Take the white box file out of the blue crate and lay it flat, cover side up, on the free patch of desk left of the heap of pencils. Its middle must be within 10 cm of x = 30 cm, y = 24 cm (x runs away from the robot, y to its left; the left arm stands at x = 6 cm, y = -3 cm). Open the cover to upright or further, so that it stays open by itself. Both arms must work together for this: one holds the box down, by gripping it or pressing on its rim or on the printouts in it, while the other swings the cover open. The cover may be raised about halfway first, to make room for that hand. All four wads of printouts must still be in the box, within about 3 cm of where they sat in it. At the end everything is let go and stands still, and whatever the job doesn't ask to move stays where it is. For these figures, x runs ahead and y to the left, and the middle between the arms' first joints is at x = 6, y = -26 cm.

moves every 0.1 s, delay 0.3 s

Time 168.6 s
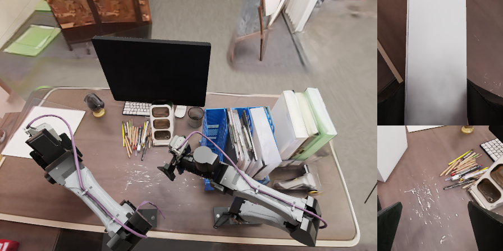C558 R473676327411519542543501590087 L379671322436562546568516572063

L468499488492517517490
L475501493493514515490
L491509502491511516490
L504517509489508517490
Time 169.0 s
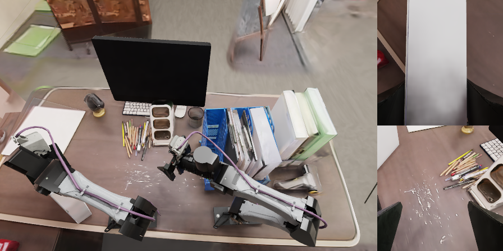C558 R473676327411519542543501590087 L369673313436559548572525564063

L517522513487505517490
L523525513486501515490
L519525509486496512490
L519526508487494512490
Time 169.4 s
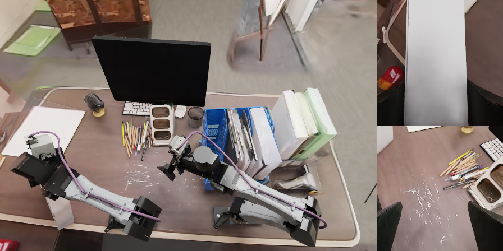C558 R473676327411519542543501590087 L370676317432550553573543553063

L519528508487492512490
L519528507488492512490
L518530505488491512490
L518531505489490512490
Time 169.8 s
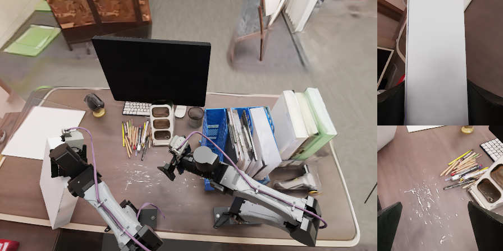C558 R473676327411519542543501590087 L379683325426545550566562542063

L517530504489490512490
L516530504490490513490
L516533504490491514490
L515533503490492514490
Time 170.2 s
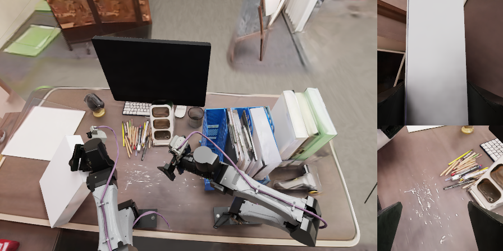C558 R473676327411519542543501590087 L388691331419538545555576535063

L515535502489493514490
L514535503490494514490
L513533503491494513490
L510530501492495512490
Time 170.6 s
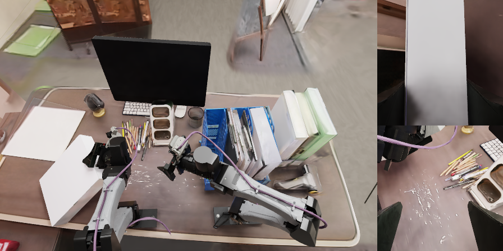C558 R473676327411519542543501590087 L394702336413530539542587527063

L508525500493496510490
L506521498494496508490
L504517499496497507490
L503514499497497506490
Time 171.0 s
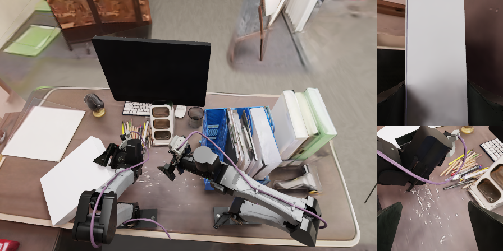C558 R473676327411519542543501590087 L398713339409522535529594518063

L502510498497497505490
L502507498498498504490
L502507498498498504490
L502508499498498504490
